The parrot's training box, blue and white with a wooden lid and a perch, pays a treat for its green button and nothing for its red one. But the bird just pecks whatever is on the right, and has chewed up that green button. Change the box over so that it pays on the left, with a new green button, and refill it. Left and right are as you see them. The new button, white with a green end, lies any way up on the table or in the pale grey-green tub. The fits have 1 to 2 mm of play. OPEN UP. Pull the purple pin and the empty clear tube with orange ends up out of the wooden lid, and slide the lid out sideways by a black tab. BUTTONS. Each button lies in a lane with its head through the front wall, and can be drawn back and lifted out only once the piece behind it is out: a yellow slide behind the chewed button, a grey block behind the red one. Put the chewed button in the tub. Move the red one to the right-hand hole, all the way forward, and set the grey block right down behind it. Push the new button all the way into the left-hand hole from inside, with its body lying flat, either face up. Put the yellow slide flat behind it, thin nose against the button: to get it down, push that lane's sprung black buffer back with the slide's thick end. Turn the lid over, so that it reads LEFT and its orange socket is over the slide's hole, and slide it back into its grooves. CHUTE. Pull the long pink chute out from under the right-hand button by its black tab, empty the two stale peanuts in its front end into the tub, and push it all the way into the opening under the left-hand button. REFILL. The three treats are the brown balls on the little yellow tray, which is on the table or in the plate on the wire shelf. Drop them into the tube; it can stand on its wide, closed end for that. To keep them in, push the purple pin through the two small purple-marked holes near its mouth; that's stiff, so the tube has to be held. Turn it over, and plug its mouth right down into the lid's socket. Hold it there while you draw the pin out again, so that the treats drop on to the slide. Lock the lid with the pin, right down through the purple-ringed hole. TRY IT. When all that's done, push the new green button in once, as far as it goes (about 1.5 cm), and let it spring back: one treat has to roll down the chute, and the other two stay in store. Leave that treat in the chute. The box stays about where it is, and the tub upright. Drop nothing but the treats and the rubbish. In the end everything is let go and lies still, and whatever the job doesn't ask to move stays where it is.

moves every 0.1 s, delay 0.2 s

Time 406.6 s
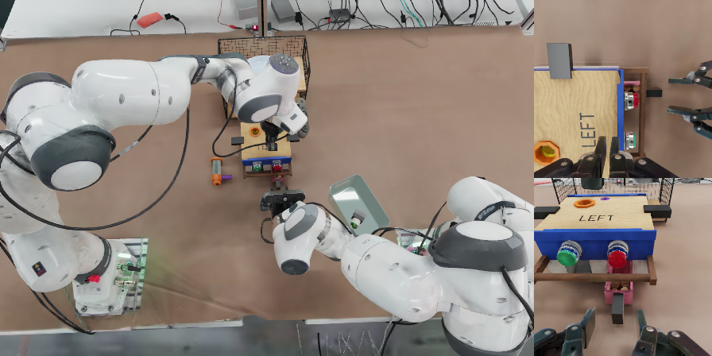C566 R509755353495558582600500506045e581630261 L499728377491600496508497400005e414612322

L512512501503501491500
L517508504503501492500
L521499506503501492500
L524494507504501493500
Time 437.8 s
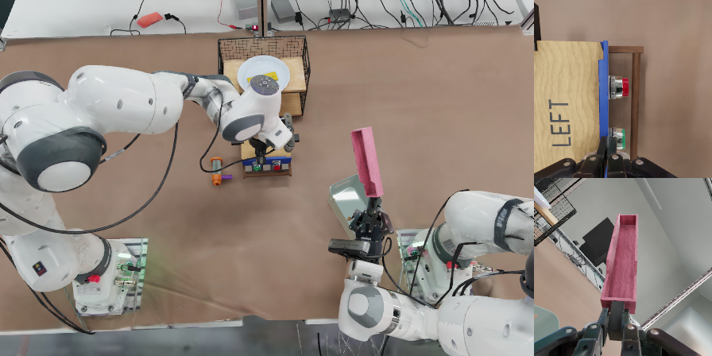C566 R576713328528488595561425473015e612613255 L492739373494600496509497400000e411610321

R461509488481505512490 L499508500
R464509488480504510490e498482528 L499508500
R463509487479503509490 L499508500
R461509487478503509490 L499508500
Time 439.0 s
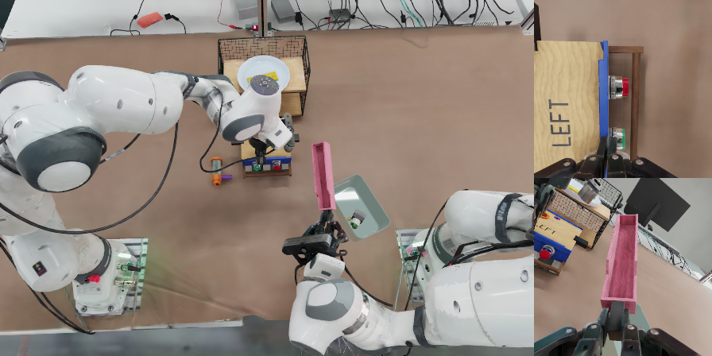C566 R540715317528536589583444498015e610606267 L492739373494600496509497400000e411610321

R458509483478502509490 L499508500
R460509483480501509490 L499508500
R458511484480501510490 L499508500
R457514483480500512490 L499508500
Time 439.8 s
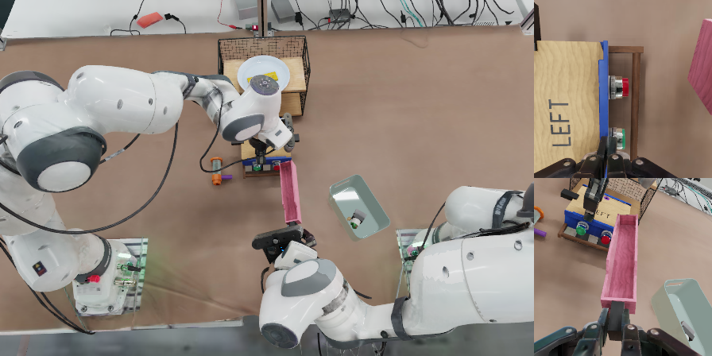C566 R517720309517567573592463513015e606606272 L492739373494600496509497400000e411610321

R469534488495499516490 L499508500
R474543492501499517490 L499508500
R479545495504499516490 L499508500
R482549498509498516490 L499508500
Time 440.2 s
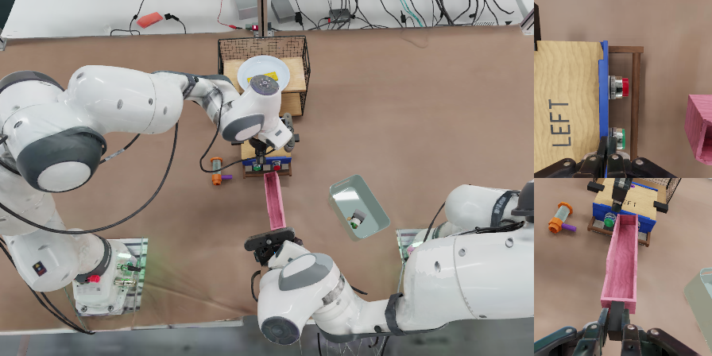C566 R507725305504574567596478519015e604607271 L492739373494600496509497400000e411610321

R482549500512498516490 L499508500
R484544501512498514490 L499508500
R485543503511498512490 L499508500
R485539505509498510490 L499508500
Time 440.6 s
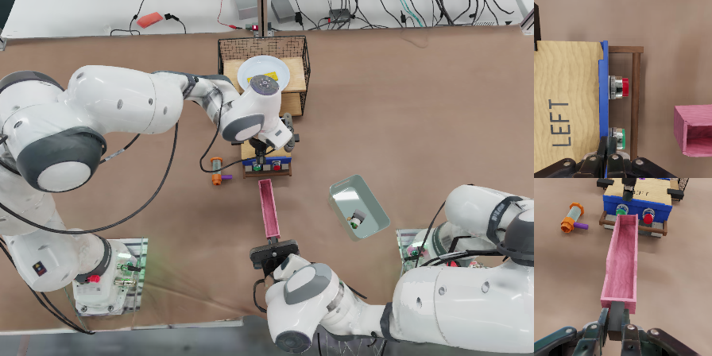C566 R504739303493570572598490519015e601615260 L492739373494600496509497400000e411610321

R484533505507498509490 L499508500
R484525504505498507490 L499508500
R485520504503498505490 L499508500
R487516504501499504490 L499508500
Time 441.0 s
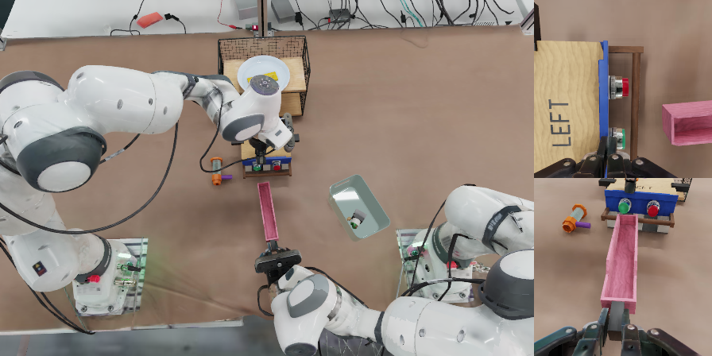C566 R503750304487562578598496519015e599626249 L492739373494600496509497400000e411610321

R488514504499499504490 L499508500
R489514504498499503490 L499508500
R490514504498500503490 L499508500
R490514504498500503490 L499508500
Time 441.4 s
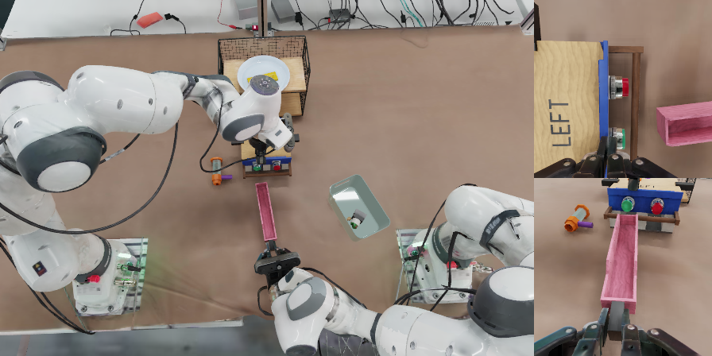C566 R502755305485558580598497520015e597632245 L492739373494600496509497400000e411610321

R490514504498500503490 L499508500
R490514503498500503490 L499508500
R490511502498500503490 L499508500
R490509501497500503490 L499508500
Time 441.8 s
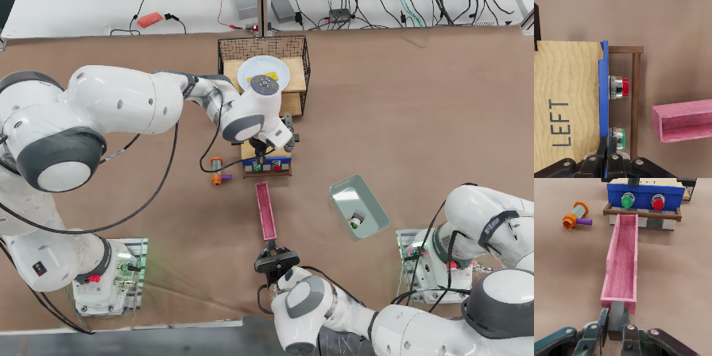C566 R502757307485558580598497520015e596634244 L492739373494600496509497400000e411610321

R490506500497500503490 L499508500
R491505500497500503490 L499508500
R491505500497500503490 L499508500
R492505500497500503490 L499508500
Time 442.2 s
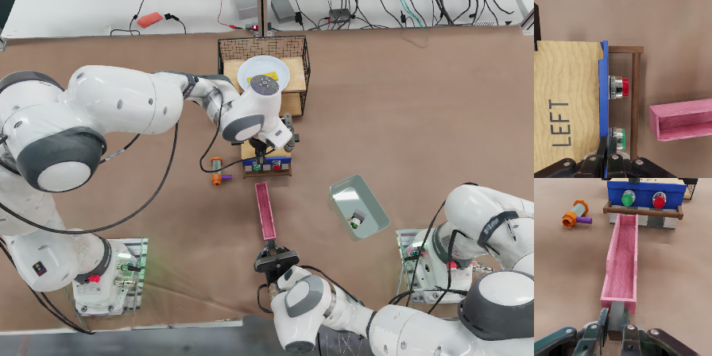C566 R502758307485558580598497521015e595635244 L492739373494600496509497400000e411610321

R493504501498500502490 L499508500
R495503501 L499508500
R497502500 L499508500
R498501499 L499508500
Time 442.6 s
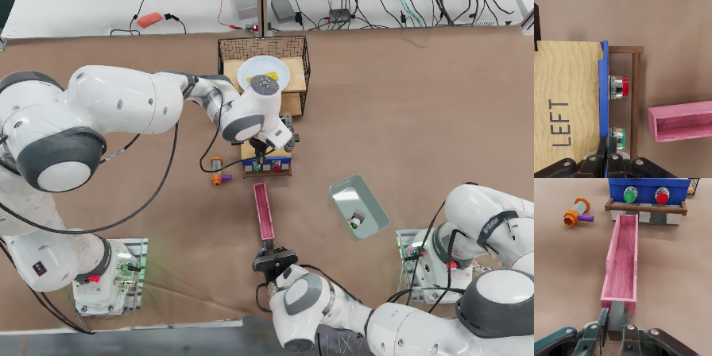C566 R500759307484560579598499520015e594635244 L492739373494600496509497400000e411610321

L499508500
L499508500
L499508500
L499508500
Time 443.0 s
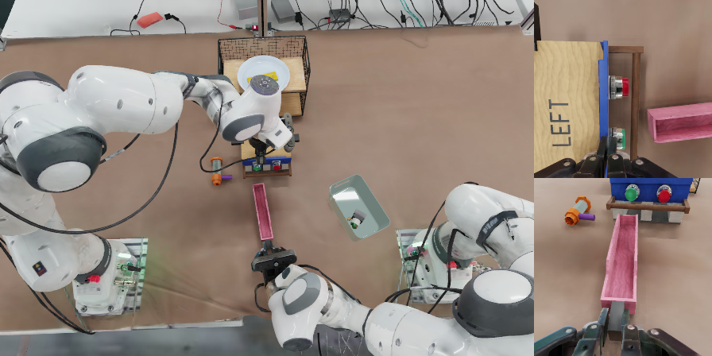C566 R499760307484560578598500521015e594636244 L492739373494600496509497400000e411610321

L499508500
L499508500
L499508500
L499508500
L499508500
R500500503 L499508500
R500502505499499500490 L499508500
R499503508498498500490 L499508500
R499505510497497499490 L499508500
R501504510 L499508500
R503503508 L499508500
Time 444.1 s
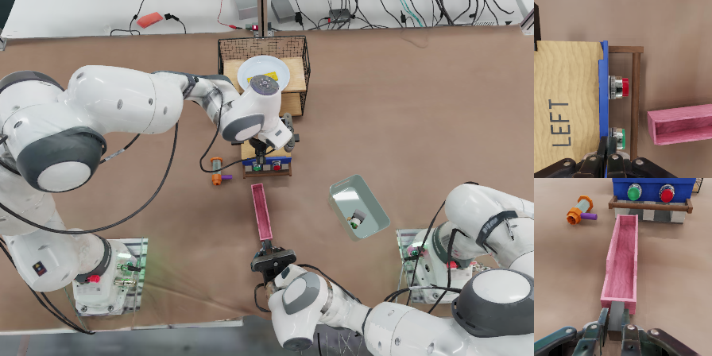C566 R499760307483560578598500522015e593636245 L492739373494600496509497400000e411610321

R504501505 L499508500
R504500503 L499508500
R504500506 L499508500
R503500511 L499508500
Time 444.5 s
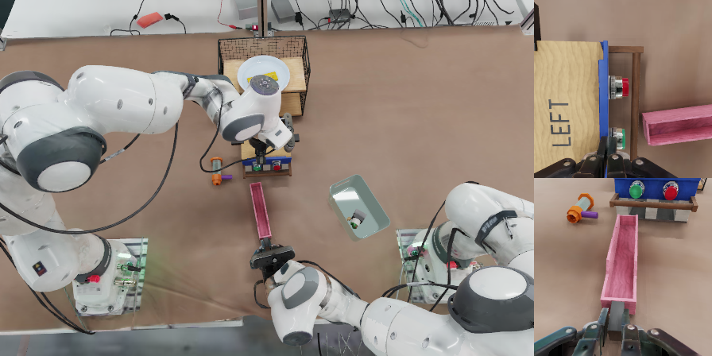C566 R498761309482561577597500523015e592636245 L492739373494600496509497400000e411610321

R503499514 L499508500
R502499515 L499508500
R501500515 L499508500
R501500515 L499508500
